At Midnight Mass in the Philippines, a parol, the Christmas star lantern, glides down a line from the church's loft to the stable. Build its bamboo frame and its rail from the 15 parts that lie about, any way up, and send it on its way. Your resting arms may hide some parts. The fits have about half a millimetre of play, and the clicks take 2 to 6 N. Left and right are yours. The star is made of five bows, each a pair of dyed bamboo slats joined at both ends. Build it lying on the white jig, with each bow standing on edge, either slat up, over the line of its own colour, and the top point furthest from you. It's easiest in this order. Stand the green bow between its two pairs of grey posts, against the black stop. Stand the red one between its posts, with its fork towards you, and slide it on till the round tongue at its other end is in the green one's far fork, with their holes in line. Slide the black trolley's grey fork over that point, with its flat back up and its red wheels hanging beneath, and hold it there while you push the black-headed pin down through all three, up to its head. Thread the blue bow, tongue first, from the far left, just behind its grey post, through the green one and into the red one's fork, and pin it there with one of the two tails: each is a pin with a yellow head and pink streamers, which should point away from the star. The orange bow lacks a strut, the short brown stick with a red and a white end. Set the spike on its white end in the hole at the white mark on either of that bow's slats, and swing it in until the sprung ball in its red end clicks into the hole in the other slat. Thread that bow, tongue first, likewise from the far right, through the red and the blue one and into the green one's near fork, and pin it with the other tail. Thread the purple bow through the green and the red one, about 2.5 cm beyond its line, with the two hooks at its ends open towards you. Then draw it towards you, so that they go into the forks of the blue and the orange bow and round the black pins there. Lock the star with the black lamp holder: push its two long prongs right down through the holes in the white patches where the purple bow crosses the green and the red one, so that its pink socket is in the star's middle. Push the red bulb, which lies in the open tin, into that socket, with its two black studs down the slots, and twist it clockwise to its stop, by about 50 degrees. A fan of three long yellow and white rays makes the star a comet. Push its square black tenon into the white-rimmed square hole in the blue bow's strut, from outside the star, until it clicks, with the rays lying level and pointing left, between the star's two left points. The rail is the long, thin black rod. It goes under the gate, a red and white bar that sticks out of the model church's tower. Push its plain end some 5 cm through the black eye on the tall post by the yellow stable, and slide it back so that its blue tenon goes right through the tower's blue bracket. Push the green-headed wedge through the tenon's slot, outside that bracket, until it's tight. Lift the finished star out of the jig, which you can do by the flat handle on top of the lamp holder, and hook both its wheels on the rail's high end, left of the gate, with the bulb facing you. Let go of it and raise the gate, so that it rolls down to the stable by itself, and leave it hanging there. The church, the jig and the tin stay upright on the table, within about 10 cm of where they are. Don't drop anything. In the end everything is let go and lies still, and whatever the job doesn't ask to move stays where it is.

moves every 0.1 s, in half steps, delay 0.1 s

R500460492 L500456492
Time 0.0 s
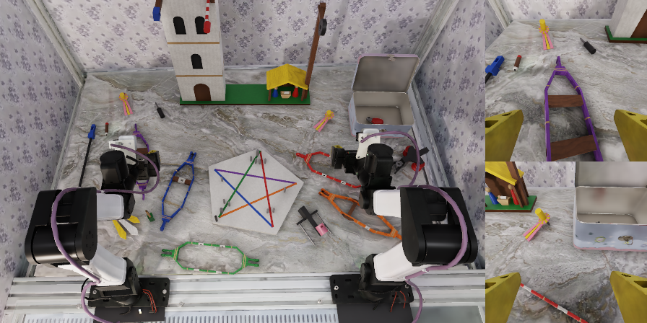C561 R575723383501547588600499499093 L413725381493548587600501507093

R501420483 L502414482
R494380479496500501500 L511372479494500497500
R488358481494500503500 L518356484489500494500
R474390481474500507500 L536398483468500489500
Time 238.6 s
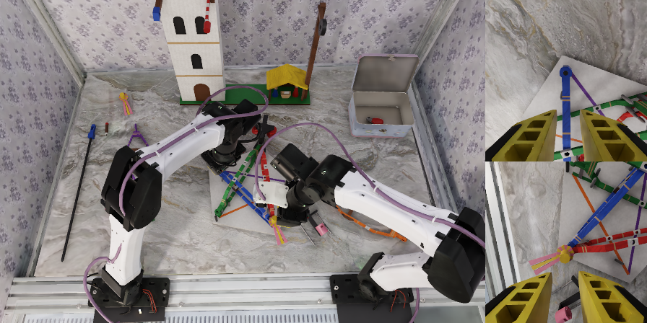C561 R517710327468595503511501599026 L478718366487598512574501567021

R504506496 L497504500
R504506496 L497504500
R504506496 L499504501
R504506496 L499504501
R503504497 L499504501
R503502497 L500504500
hold
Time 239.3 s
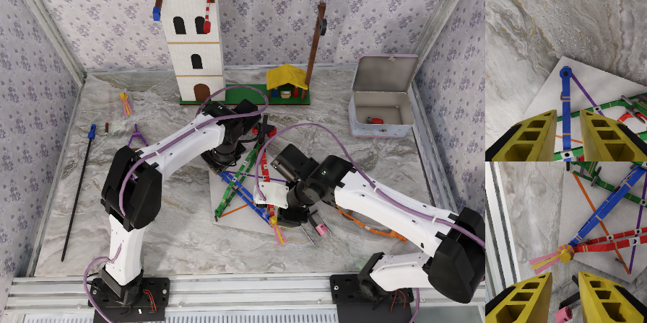C561 R517710327469595503511501599026 L478718366487598512574501567021

hold
R528510512499508493514 L481500520499504499500
R554520526500514489514 L462498538496508498500
R576526539502520485508 L445496556494514497500
R565522530502514485500 L453496552496512496500
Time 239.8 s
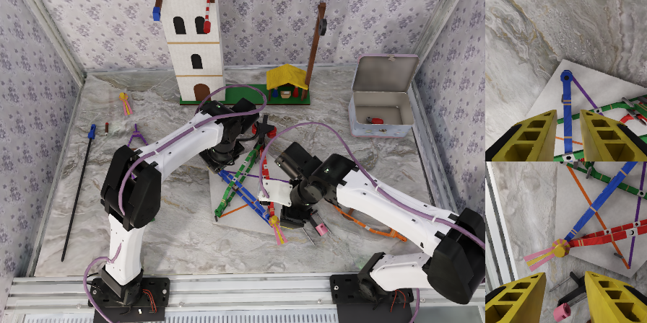C561 R523713330471596504518501598040 L474718369486598512575502566021

R566520524502512485500 L455494552495518494500
R574522522501514483500 L458496549493522493500
R591528522499518482500 L454496556492524491500
R573520517499514484500 L461502544492520491500
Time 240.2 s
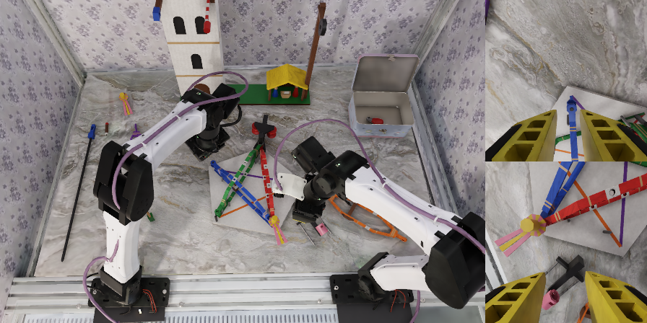C561 R533716335477597508528499596040 L466715377488598513578501562021

R573520509498512483500 L454506539490520493500
R579522503497514481500 L455506536492522491500
R596528501494518479500 L449504545492524491500
R577522498494514481500 L459504538495520491500
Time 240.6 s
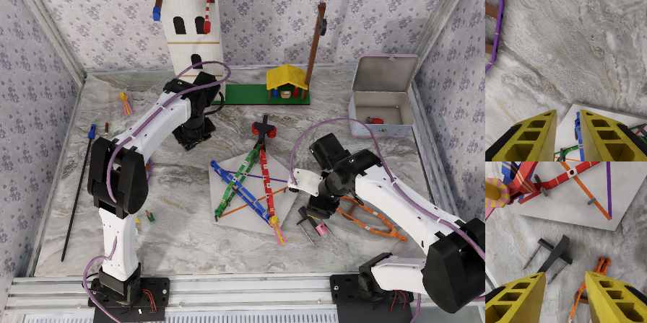C561 R544719338483598510537497593040 L456715383490599512582501557021

R577520489491512481500 L456508541495520491500
R582522479488514481500 L454512539496522490500
R597526473487520480500 L447514549496522490500
R578522472487514482500 L459514544499520490500
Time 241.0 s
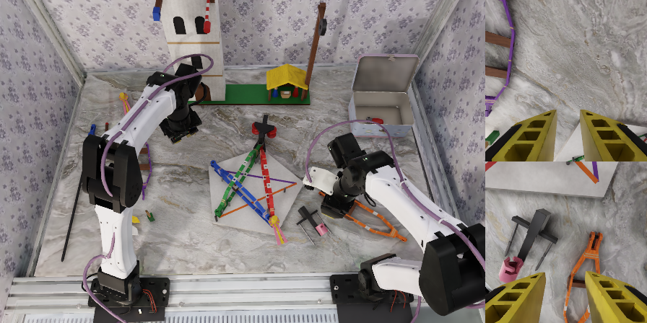C561 R556722338490599510546496588040 L447715388491599511586502552021

R575520464484512482500 L457514548500520492500
R577522457481514482500 L457518548503522492500
R593526447478518482500 L449520557505522490500
R574520451481514485500 L460518551505518490500
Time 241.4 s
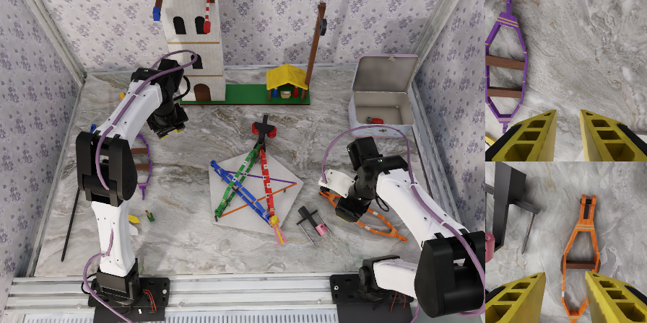C561 R567726336496600507555496583040 L438716392492599510589503546021

R546510461484504488500 L449518557507518490500
R518504470486498491500 L445518559510522491500
R511502474488498492500 L438518562513522491500
R508502473487498495500 L426520565514522492500
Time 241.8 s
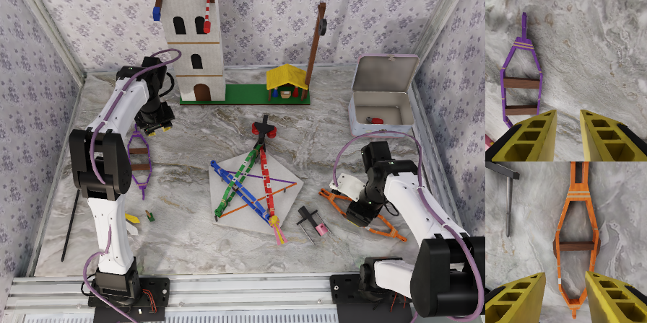C561 R571727334499600505558496582040 L428719396493599509591503541021

R508502473487498495500 L424520565514524492500
R508502473487498495500 L426520565516524494500
R508502476487500495500 L425520563516526494500
R505502482492500497500 L424518559517526495500
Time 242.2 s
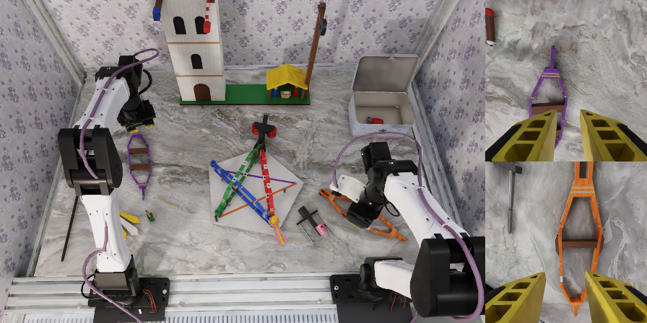C561 R572727332500600502557498582040 L414721400493599511594503535021

R503502489 L423518558517526495500
R502502496 L418518553519524497500
L417518552519524497500
L420518549519524497500
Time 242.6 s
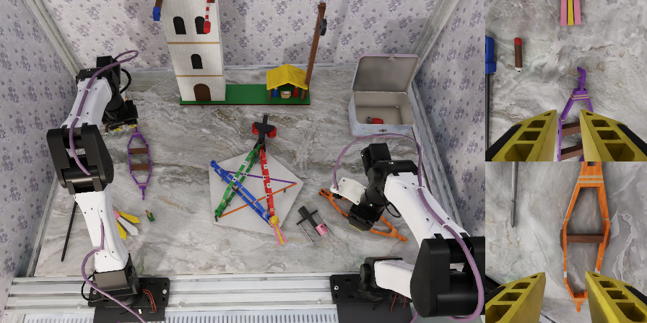C561 R572727331501600500557499582040 L401724403493599514596503528021

L443512547519520497500
L454510545517520498500
L460508542516518496500
L461510541516516496500
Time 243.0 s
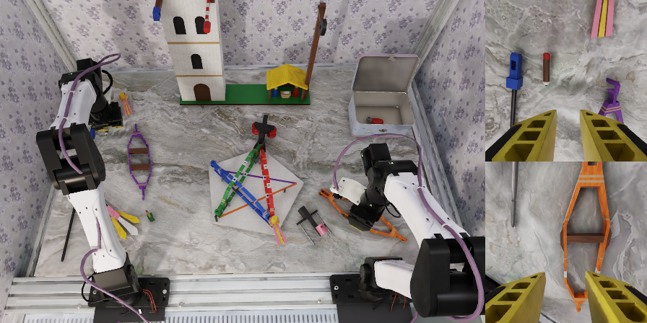C561 R572727331501600500557499582040 L391725404492598516597504523021

L466512540516514496500
L465512535516512496500
L469510537516510496500
L474510537514510495500
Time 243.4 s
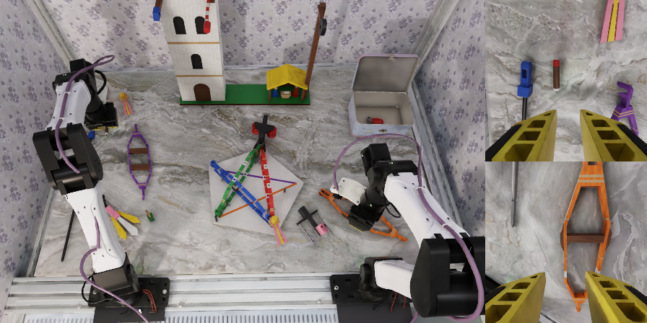C561 R572727331501600500557499582040 L387726404492598517598504519021

L476510536514510495500
L476508536516510494500
L474508534516508494500
L480506535514508495500
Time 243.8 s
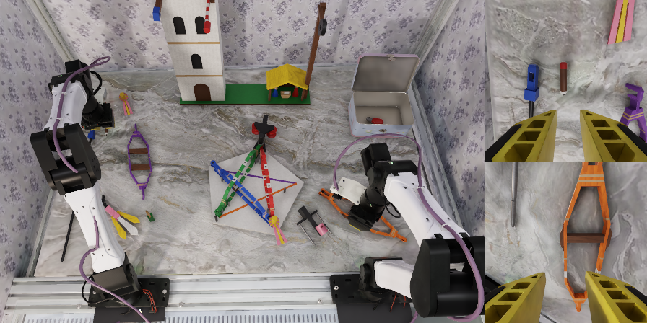C561 R572727331501600500557500582040 L384726405493598518598504517021

L486506535514506495500
L493506536514506495500
L494506535514506495500
L494506535514506495500
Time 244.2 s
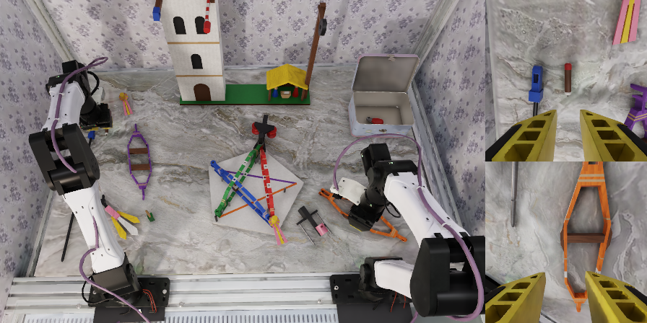C561 R572727331501600500557500582040 L383726405493598518599504517021

L494506535514506495500
L493504531513504496500
L493500522510502496500
L495498513506500497500
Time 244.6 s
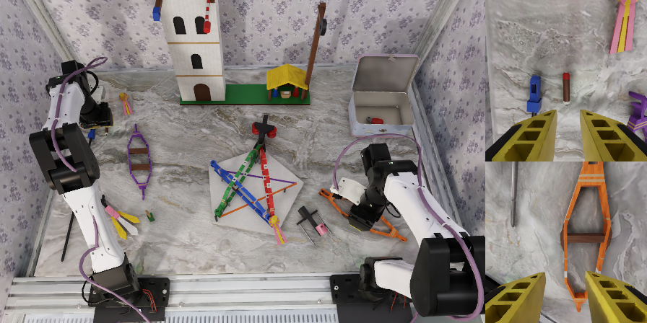C561 R572727331501600500557500582040 L383727408495597523599502515021

L498496507
hold
hold
L502504496
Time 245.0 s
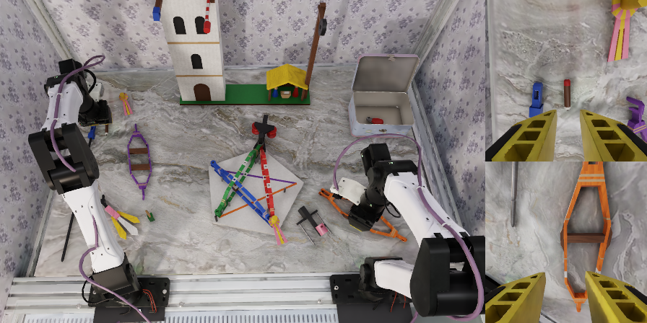C561 R572727331501600500557500582040 L382727409496597525599501515021

L502502496
L502502496
L502502496
L502502496
L502502496
L502502496
L500502497
R500518506503500500500 L497518506500500500500
R502532509504500499500 L495532513503498500500
R502534511 L495534515
R501530513507500499500 L495534515
R501524516507500499500 L495534513
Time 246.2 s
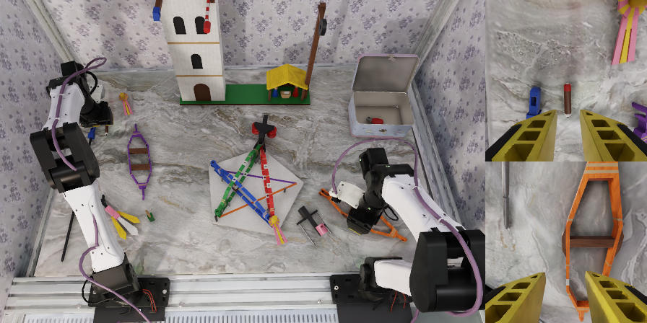C561 R573732330501600499557500582040 L382730411495597525599501515021

R500522511506500500500 L497534508
R500516511 L498530504
R500514508 L500528500
R500514503 L500526500
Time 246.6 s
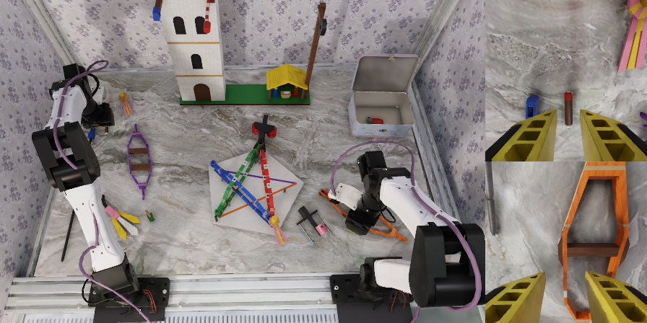C561 R573736331501600500557499582040 L382733412495597526599501515021

R500514500500500500500 L500528500497500500500
R500516500 L500530500
R500512503 L500528500
R500506503 L499514501
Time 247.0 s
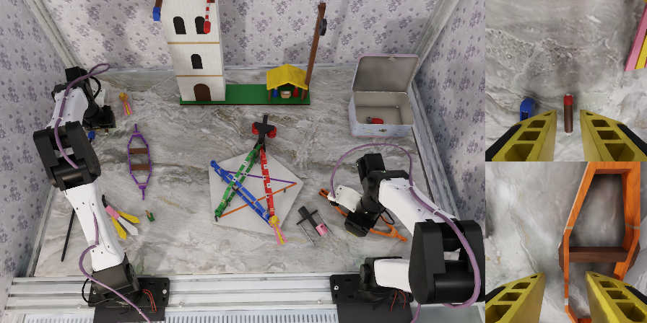C561 R573738330501600499557500582040 L382737411496597524599501515021

R498502504 L498504504
R498500504 L498502504
R498502504 L498502504
R498500504 L497502503
R498500504 L499504501
R498500504
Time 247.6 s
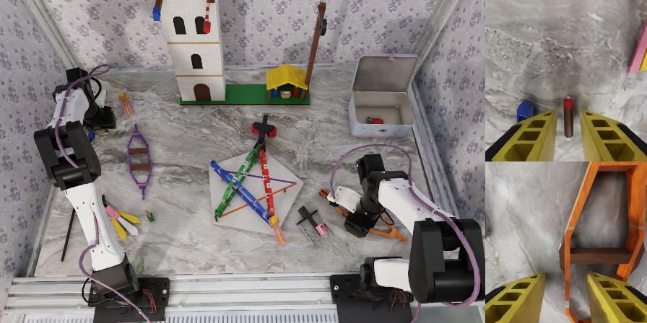C561 R573738330501600499557500582040 L382737412496597525599501515022

R498500504 L500504497
R498500504 L499504496
R500502503 L500502497
R498500504 L502502496
R498500504 L500502497
R498500504 L499502496
R498500504501500499460 L500502497499500499478
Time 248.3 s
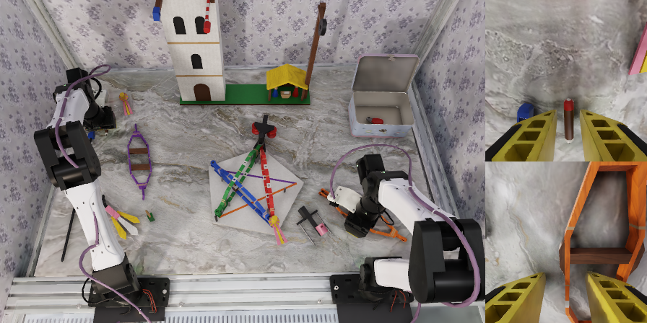C561 R573738330501600499557500582040 L381738412495597525599501515022

R498500504501500499460 L502502496499500499478
R500502503500500500483 L502502496499500499492
L502502496497500500492
L502502496497500500492
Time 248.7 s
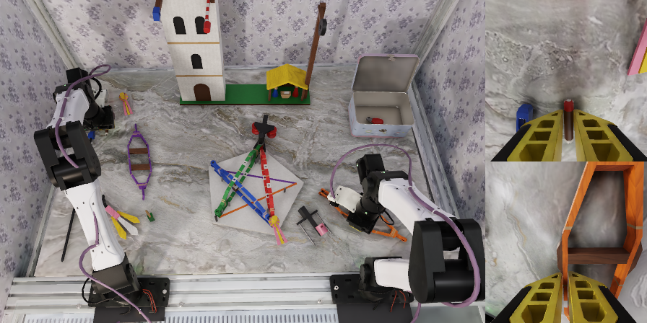C561 R573738330502600500557499582004 L382738413496597525599500515009

L502502496
L502502496
L502502496
L502502496
L500502497
hold
R496464504 L502468496
R491426505 L503434497
R461398522500494500497 L524406478500508500492
R429384532500490500497 L542382466501516501492
R401388520497488500497 L562372440501524501492
